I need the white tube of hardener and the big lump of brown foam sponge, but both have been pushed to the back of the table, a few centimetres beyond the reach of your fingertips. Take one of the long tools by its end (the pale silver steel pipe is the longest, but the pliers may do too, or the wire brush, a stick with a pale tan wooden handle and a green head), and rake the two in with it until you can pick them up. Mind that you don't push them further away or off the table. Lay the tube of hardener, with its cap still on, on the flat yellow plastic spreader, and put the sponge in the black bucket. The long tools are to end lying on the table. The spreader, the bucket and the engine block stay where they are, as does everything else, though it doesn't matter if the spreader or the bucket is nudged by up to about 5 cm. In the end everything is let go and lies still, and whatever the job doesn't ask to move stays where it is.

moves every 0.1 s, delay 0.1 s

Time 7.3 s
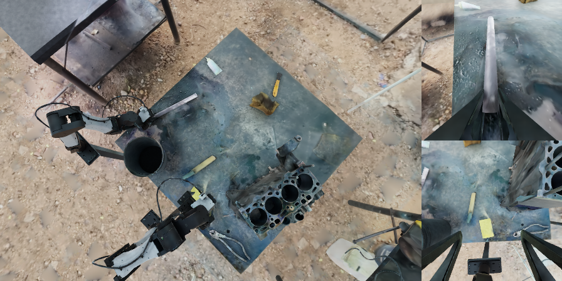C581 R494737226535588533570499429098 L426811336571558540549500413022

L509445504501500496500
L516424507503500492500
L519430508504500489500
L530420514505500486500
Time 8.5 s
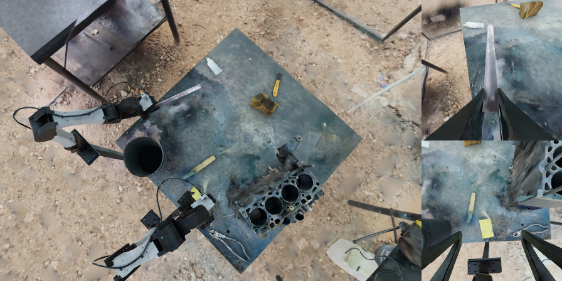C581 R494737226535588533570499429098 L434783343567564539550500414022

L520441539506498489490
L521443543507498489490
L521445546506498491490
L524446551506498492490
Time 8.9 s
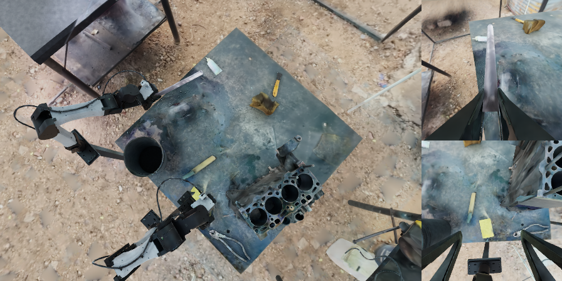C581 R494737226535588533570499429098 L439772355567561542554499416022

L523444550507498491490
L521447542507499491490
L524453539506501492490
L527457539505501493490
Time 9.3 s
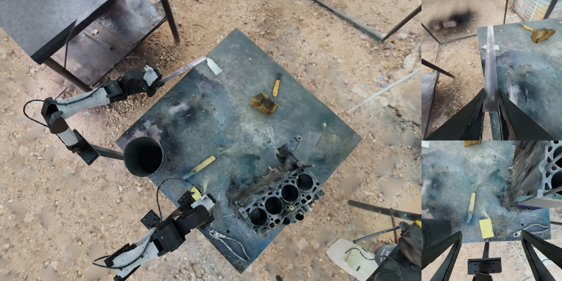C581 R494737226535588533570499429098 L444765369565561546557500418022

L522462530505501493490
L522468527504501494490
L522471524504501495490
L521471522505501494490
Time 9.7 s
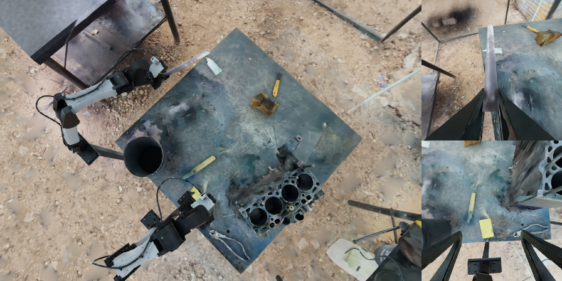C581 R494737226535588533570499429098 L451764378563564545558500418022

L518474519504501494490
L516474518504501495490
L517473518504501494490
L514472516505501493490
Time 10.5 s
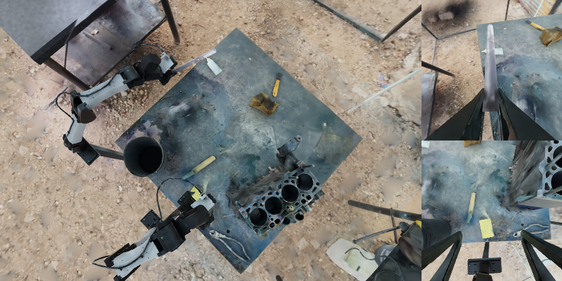C581 R494737226535588533570499429098 L458768382560568543558500418022

L509473514505501493490
L509473513505501493490
L507472512505501493490
L506470511505501493490
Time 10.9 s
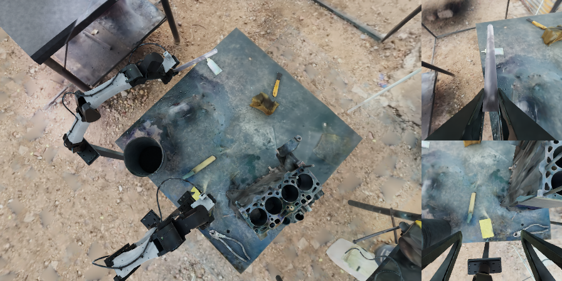C581 R494737226535588533570499429098 L460769384559569542558500418022

L504469510505501492490
L504469510505501492490
L504470509505501492490
L504469509506501492490
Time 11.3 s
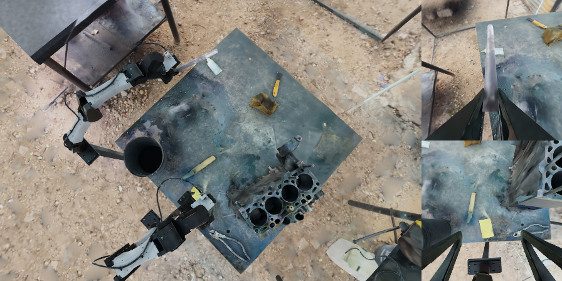C581 R494737226535588533570499429098 L460769384559569542558500418022

L503473508505501493490
L501480504503500496490
L500485501502500497490
L501490499
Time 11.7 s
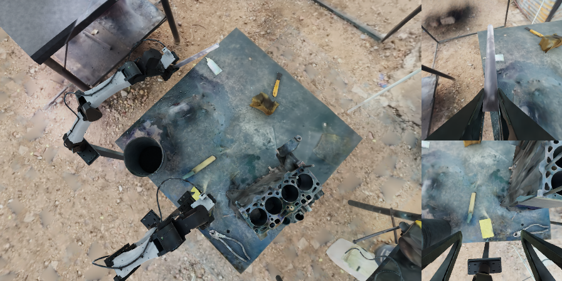C581 R494737226535588533570499429098 L461762387563563544557500418022

L499497498
L499497498
L499497498
L499498498
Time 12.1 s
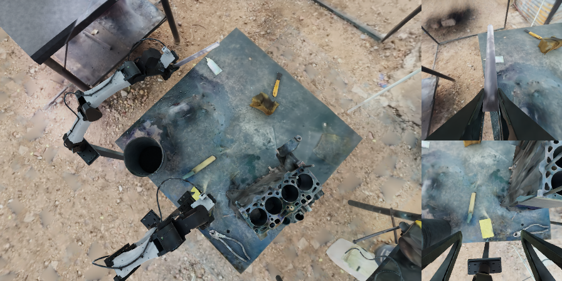C581 R494737226535588533570499429098 L461762387563563544557500418022

L499498498
L499498498
L499498498
L499497499
L499496499
L500495499
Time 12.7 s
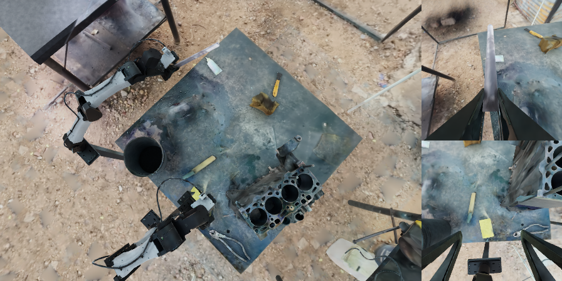C581 R494737226535588533570499429098 L461763387563564544557500418022

L500495499
L500495499
L500496500
L500497500
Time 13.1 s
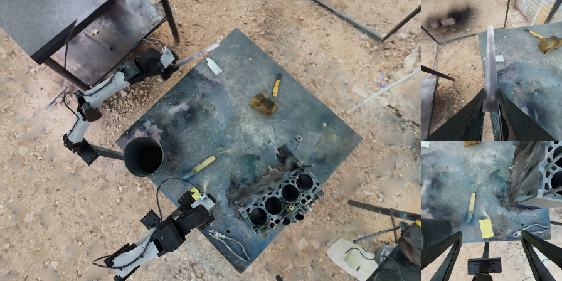C581 R494737226535588533570499429098 L461762386563564544557500418022

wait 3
L500507500499500501490
L501514500498500503490
L501528500496500505490
L501540500495500508490
L503553501494500509490
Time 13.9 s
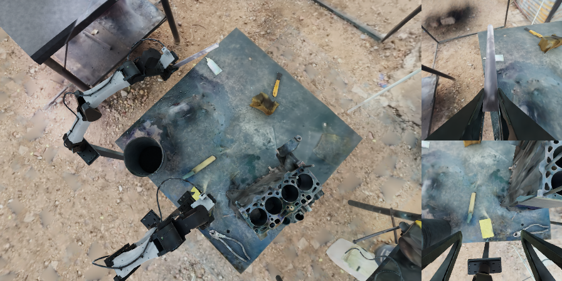C581 R494737226535588533570499429098 L460763386562565544557500418022

L504566502492500511490
L505565503492500511490
L504564503493500511490
L505557503494500508490
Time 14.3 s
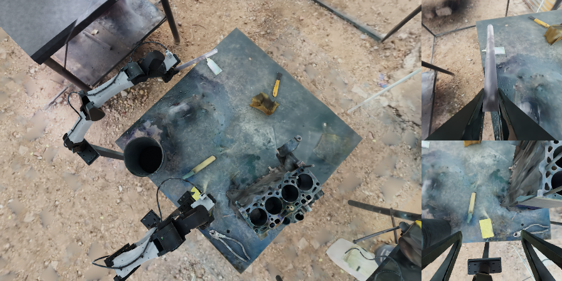C581 R494737226535588533570499429098 L460772386557571540557500418022

L503542500495500507490
L501533496495500507490
L499527492495500507490
L498525489495500507490
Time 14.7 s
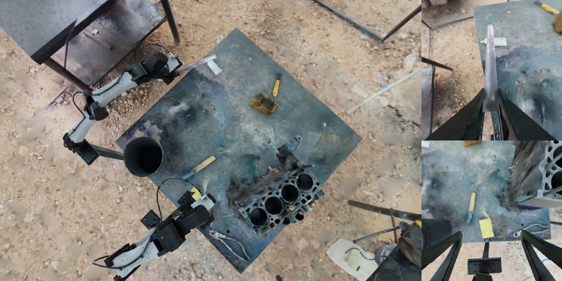C581 R494737226535588533570499429098 L459778385554576538557500418022

L496524483494501508490
L494520478494501508490
L490515473494501509490
L485509468494501509490
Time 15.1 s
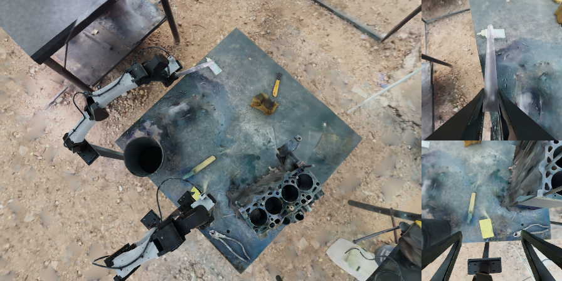C581 R494737226535588533570499429098 L458780381550580534556500417022

L479508462494501509490
L477509461494501509490
L484506473496501506490
L484504473497501505490
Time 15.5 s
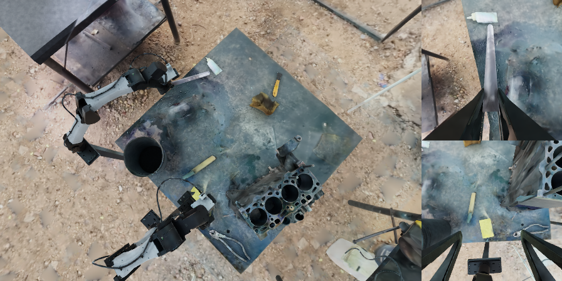C581 R494737226535588533570499429098 L452780369544585528553500415022

L479507469496502506490
L482509474497501506490
L482508472497502505490
L479510468497503506490
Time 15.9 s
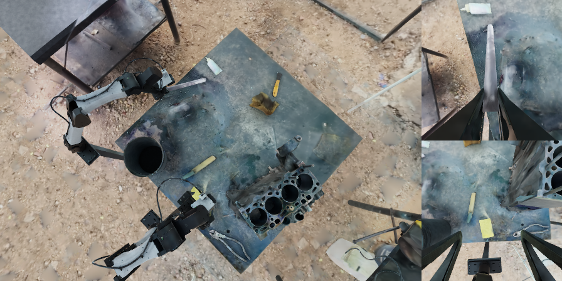C581 R494737226535588533570499429098 L446778361543587525551500414022

L481512474497502506490
L481510472497503505490
L478513469497504506490
L480513474497503506490
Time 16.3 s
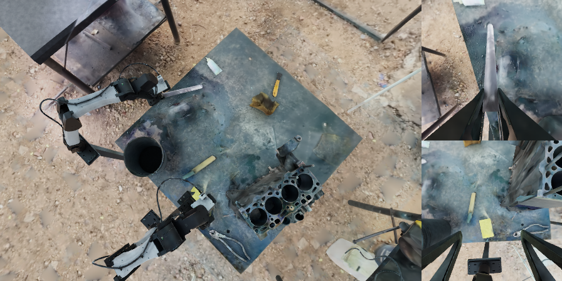C581 R494737226535588533570499429098 L440777352541588522548500412022

L479512472497504506490
L476515469497505507490
L480515474497504506490
L479515471497506506490
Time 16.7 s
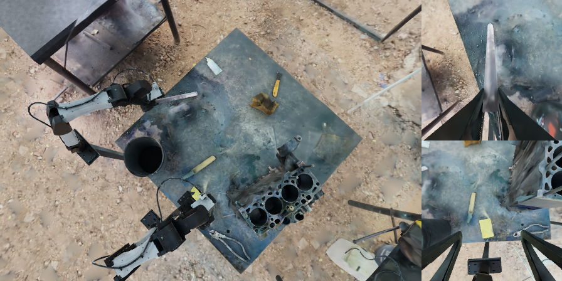C581 R494737226535588533570499429098 L433776344540589520545500410022

L477516470497506507490
L479515474497506507490
L481516475497506507490
L483517478497506507490
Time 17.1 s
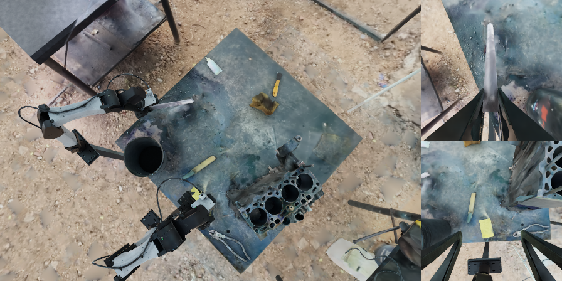C581 R494737226535588533570499429098 L428775336540590517540500408022

L483517479497506507490
L485517481497505507490
L486518483497505507490
L487518485497504507490
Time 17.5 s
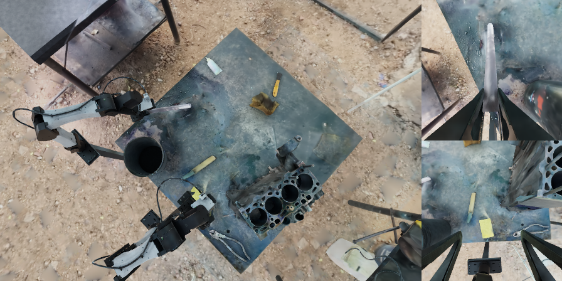C581 R494737226535588533570499429098 L423775331539591515536500407022

L488518486497504507490
L488518487497504507490
L488519487497504507490
L488519487497504507490
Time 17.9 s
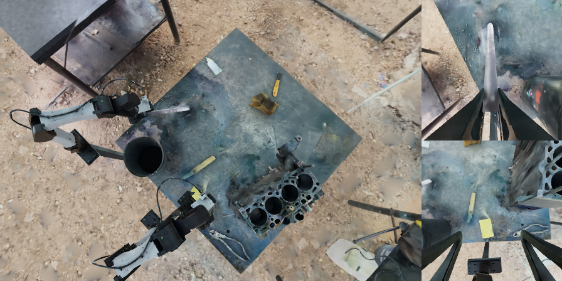C581 R494737226535588533570499429098 L422775329539591515534500406022

L491519489497503507490
L493519491497503507490
L494519492497502507490
L494519493497502507490
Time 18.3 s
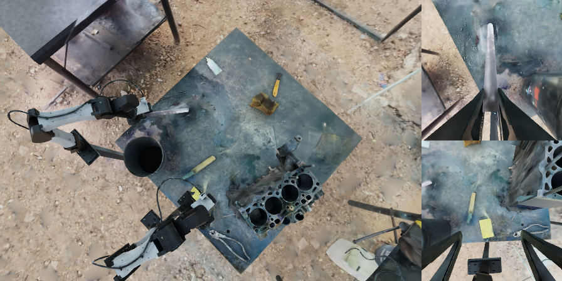C581 R494737226535588533570499429098 L420775328539591514533501405022

L494519493497502507490
L494519493497502507490
L494518494497502506490
L494518494497502506490
L494518494497501506490
L495516494497501505490
L497514495498501504490
L498512496498501504490
L499509498498501503490
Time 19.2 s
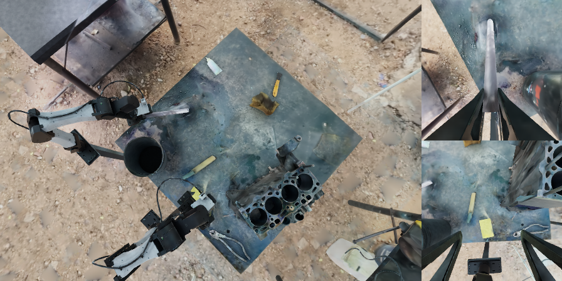C581 R494737226535588533570499429098 L420777327537592514532501405022

L500507499
L500504500
L500502500
hold
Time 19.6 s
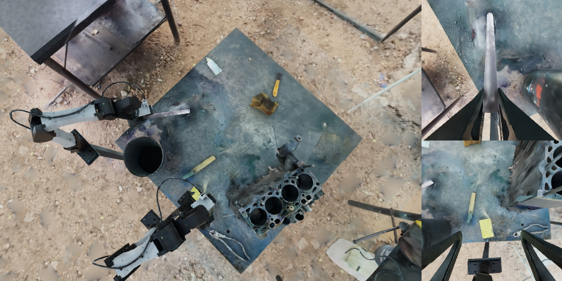C581 R494737226535588533570499429098 L420779326536593512531500405022

hold
hold
L501498501
L501498501
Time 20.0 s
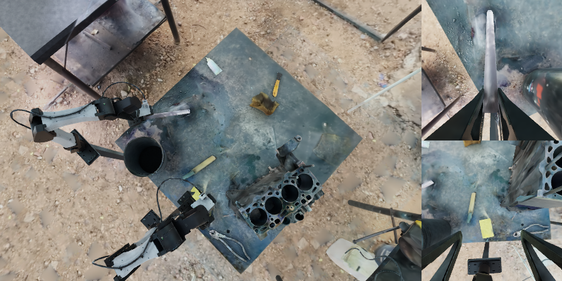C581 R494737226535588533570499429098 L419779326535593511531500405022

L501497501
L501497502
L501498501
L501497501
L501497501501500499508
L501498501
L501498501
L500498502
L501497502
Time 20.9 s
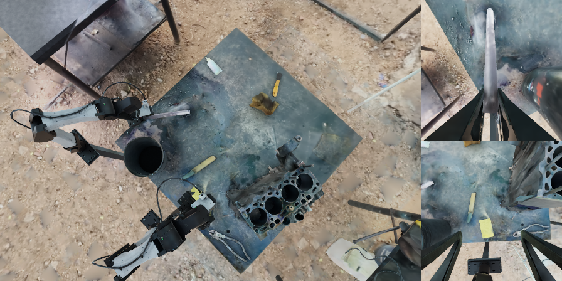C581 R494737226535588533570499429098 L419780325534593511530500405022

L501498501502499494500
L501499501503499490500
L500495501505499483500
L500486501508499478500
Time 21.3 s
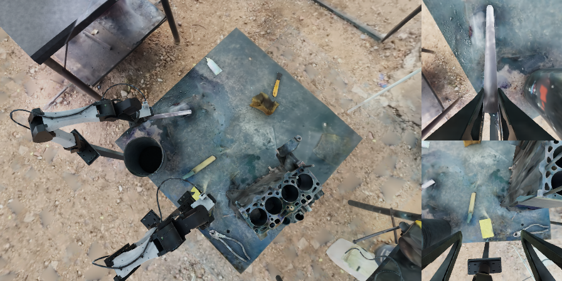C581 R494737226535588533570499429098 L419784325538592511530499405022

L502479503509499474500
L505472505510499471500
L505471505509499473500
L502475504508498477500
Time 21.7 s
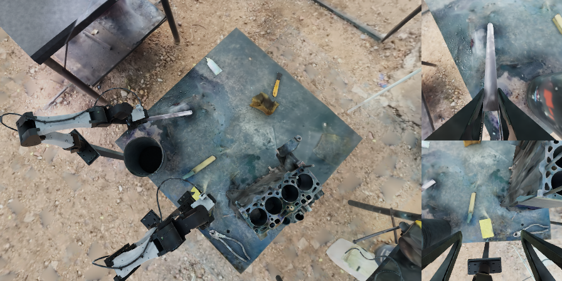C581 R494737226535588533570499429098 L419785324561577518529499404022

L503477504506498484500
L503475505504498489500
L505473506503498491490
L506473506503498491490
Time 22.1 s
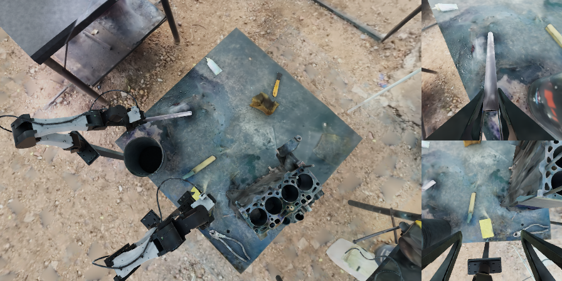C581 R494737226535588533570499429098 L418785324566573519528499404022

L506473506503498491490
L506473506504498491490
L505476506503498492490
L513472508504498490490
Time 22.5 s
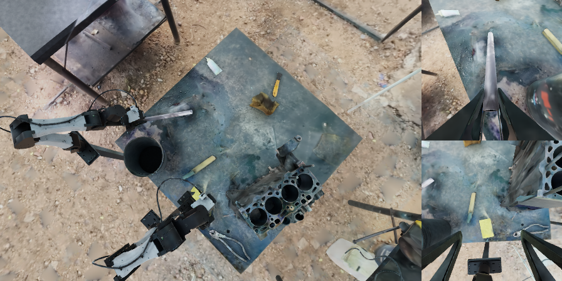C581 R494737226535588533570499429098 L419782324569570520528499404022

L521468510504498489490
L532459521505496486490
L540450531505495484490
L538458540504493487490
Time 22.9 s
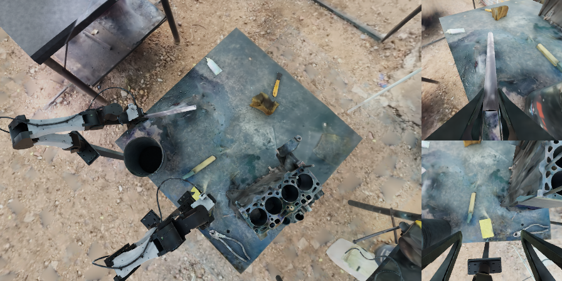C581 R494737226535588533570499429098 L425773327577560523529500404022

L528473544502492493490
L522485544501492497490
L516491531500494498490
L516490532500494498490
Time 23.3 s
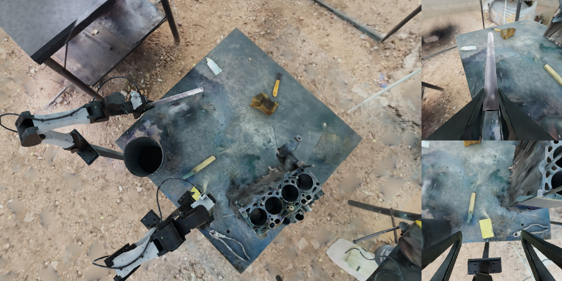C581 R494737226535588533570499429098 L433764339580552531536501407022

L518487536501493497490
L520485545501492497490
L515490534500493498490
L515490535500493498490
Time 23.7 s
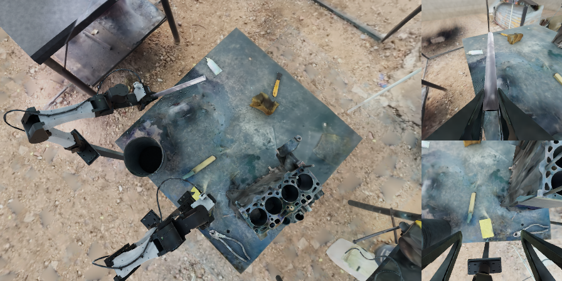C581 R494737226535588533570499429098 L438760349579550536541501409022

L517490537500493498490
L519489544500492498490
L519490547500491499490
L521491547500491499490
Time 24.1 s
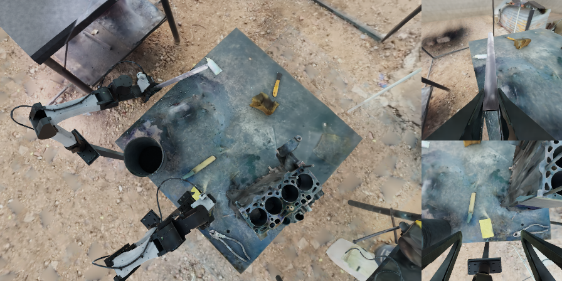C581 R494737226535588533570499429098 L443757361577549541547500412022

L520492543500492499490
L522495542499492501490
L524498542498492502490
L519498533499494501490
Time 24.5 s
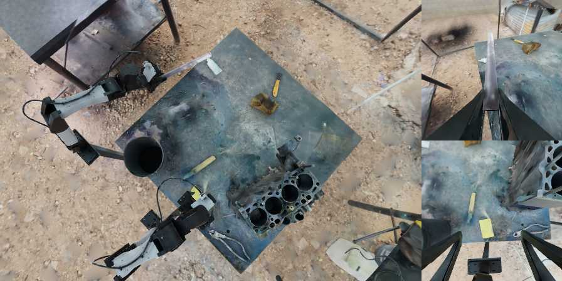C581 R494737226535588533570499429098 L449756371574550545551500414022

L517502528498495501490
L517503525497496503490
L516502522499496501490
L516505520499497502490
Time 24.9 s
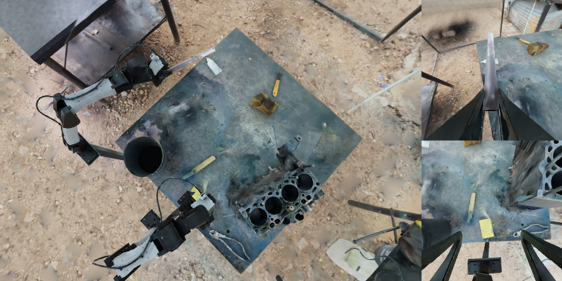C581 R494737226535588533570499429098 L454756378571554545554500416022

L514507519498497503490
L514505518498497502490
L512506517499497501490
L510505516499497501490
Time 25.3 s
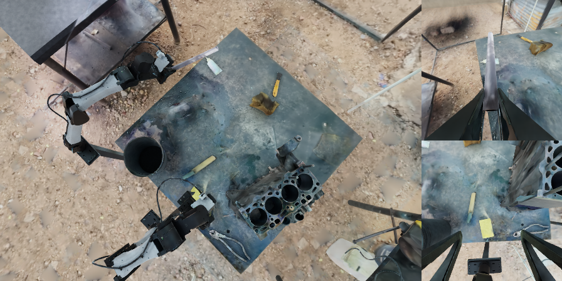C581 R494737226535588533570499429098 L459757381569558544554500416022

L509505515499497501490
L507506514499497501490
L507506514499497501490
L507507514499497502490
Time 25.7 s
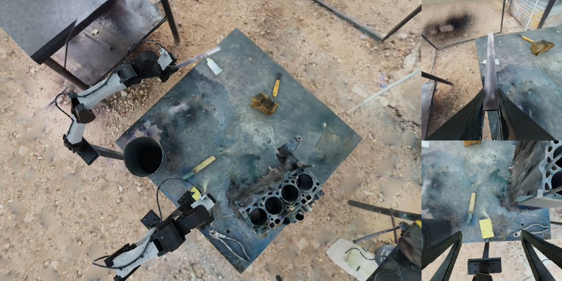C581 R494737226535588533570499429098 L461758382568560543554499416022

L506507513
L505507512
L503507512
L502506511
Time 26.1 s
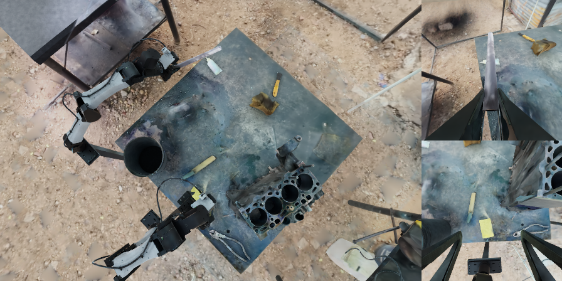C581 R494737226535588533570499429098 L463758384567561543554499416022

L501507510
L500508509
L500508509
L500508509
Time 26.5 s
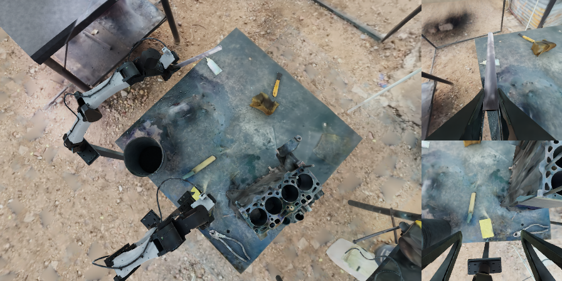C581 R494737226535588533570499429098 L463758384567561543554500416022

L500507508
L500505506
L500501503
L500498500
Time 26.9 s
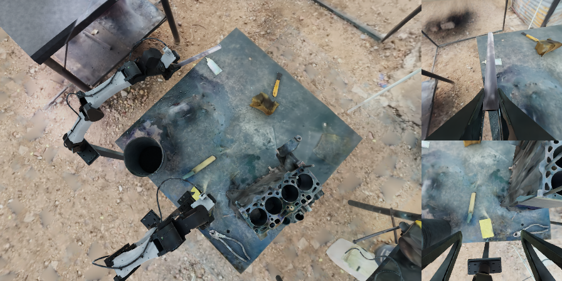C581 R494737226535588533570499429098 L463760386565561544556500417022

L500497499
L500498499
L500498499
L500498499
L500498499
L500498499
L500498499
L500498499
hold
L500498499
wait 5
L500505500499500501490
L500510500498500502490
L499521501497500504490
L499530501496500506490
L498541502495500508490
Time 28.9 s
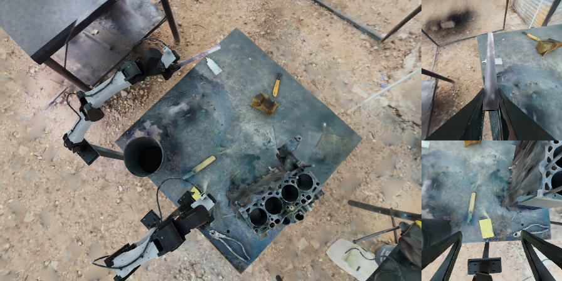C581 R494737226535588533570499429098 L463761386565562544556500417022

L498549502494500509490
L498550503493500509490
L498550502493500509490
L498545503494500508490
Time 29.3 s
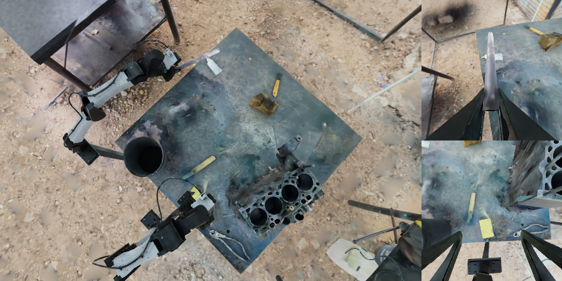C581 R494737226535588533570499429098 L462768386561567542556500417022

L500533503496500505490
L500525502497500504490
L500521502498500503490
L500521502498500503490
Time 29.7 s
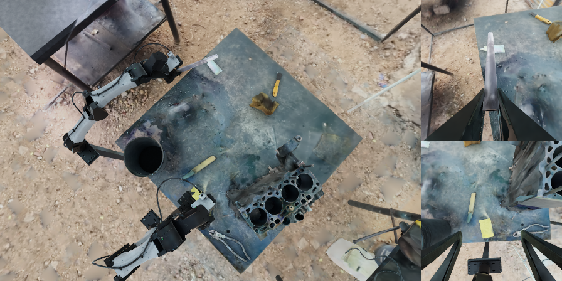C581 R494737226535588533570499429098 L462775386558571540557500418022

L500525502497500504490
L500528502497500504490
L500527502497500504490
L500525502497500504490
L500524502497500503490
L500522502498500503490
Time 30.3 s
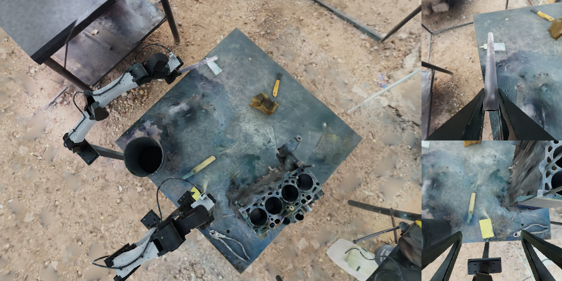C581 R494737226535588533570499429098 L462778386557572539557500418022

L500519502498500503490
L500519502498500503490
L500518502498500503490
L500517502498500502490
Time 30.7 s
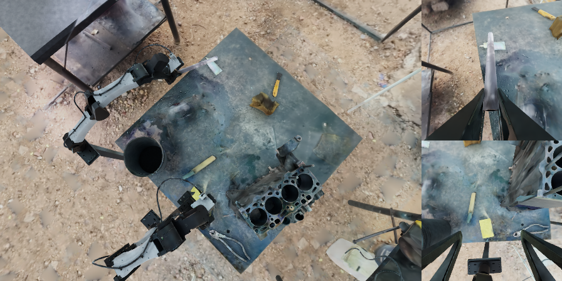C581 R494737226535588533570499429098 L462779386557573539557500418022

L500515502
L499513502
L499511501
L499509500
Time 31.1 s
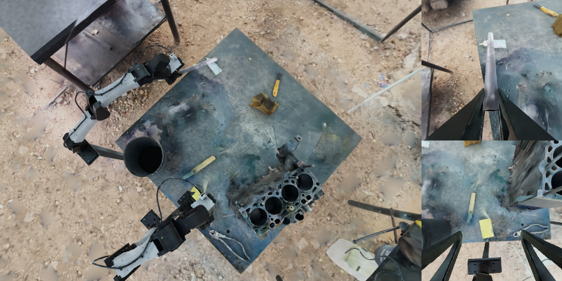C581 R494737226535588533570499429098 L462781387556573539557500418022

L499508499
L500507498
L499506498
L499504499
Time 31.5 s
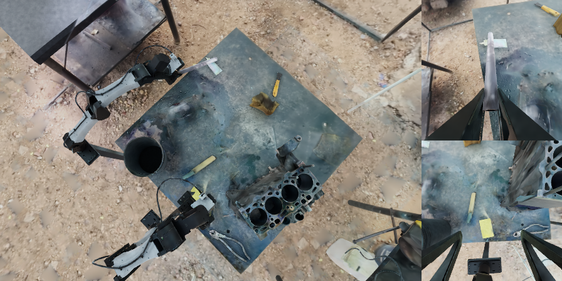C581 R494737226535588533570499429098 L462782387556573538557500418022

L499504498
L499503499
L499502499
L499502499
